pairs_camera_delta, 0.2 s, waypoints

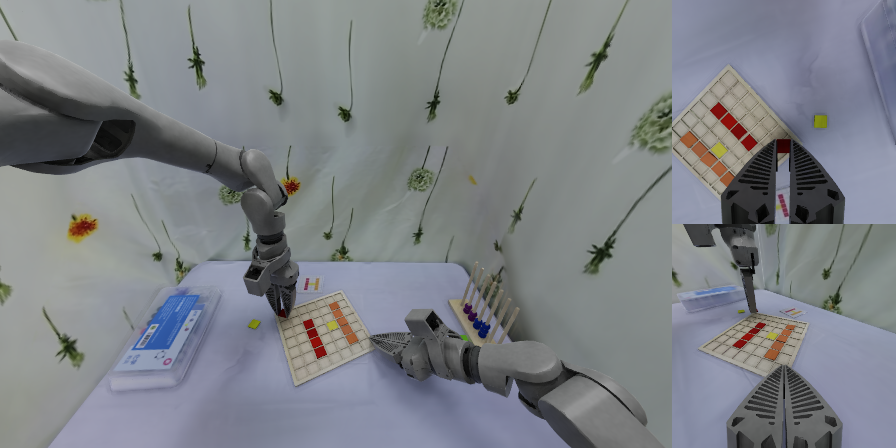R 98 296 624, -60 21 78, 68 -37 63, 0. L -146 241 683, 1 87 49, -95 -14 28, 22. Base. Camera 590, -1 -87 -50

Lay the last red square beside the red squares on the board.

R: position x=+2 y=+1 z=+2 rotation rx=-0.5 ry=+0.4 rz=+0.0 | L: position x=+25 y=-2 z=+2 rotation rx=-0.2 ry=-15.1 rz=-8.9 grip=-3 | base forward=+0 left=+0 turn_left=+0.0
